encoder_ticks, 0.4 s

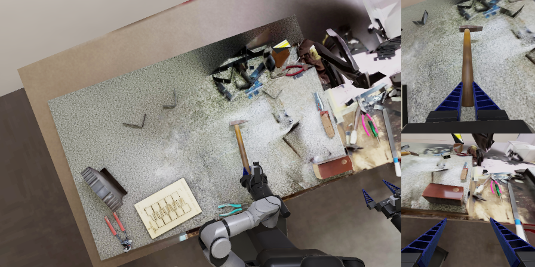R joints 39 -65 -59 -123 -105 57 -115, 339 -424 126, 75 29 -59, 38 -92 3, 103. L joints 61 153 84 -123 72 79 -4, 450 172 109, 61 19 -77, 13 -98 -13, 24. Camera 568 389 1479, 4 0 -100, -4 -100 0
2491,1303,1382,650,854,2702,742,103,2739,3788,3002,653,2864,2944,2002,24

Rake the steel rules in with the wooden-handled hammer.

2491,1303,1382,650,854,2702,742,103,2693,3858,2974,833,2882,2935,2435,0
